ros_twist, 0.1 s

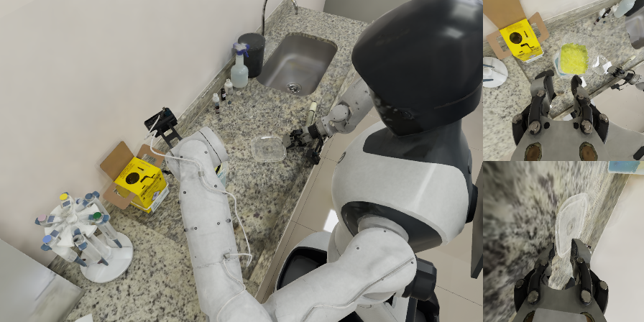R 350 -270 25, 70 44 -56, 48 30 83, 30. L 501 149 355, 50 -45 -74, -45 -86 22, 31. Camera 144 532 996, 27 -53 -80, -89 -46 0

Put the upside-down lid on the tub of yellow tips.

right_twist: {linear: {x: 0.000, y: 0.000, z: 0.000}, angular: {x: 0.00, y: 0.00, z: 0.00}}
right_gripper: {position: 0.030}
left_twist: {linear: {x: -0.020, y: 0.004, z: 0.014}, angular: {x: -0.10, y: 0.00, z: 0.06}}
left_gripper: {position: 0.031}
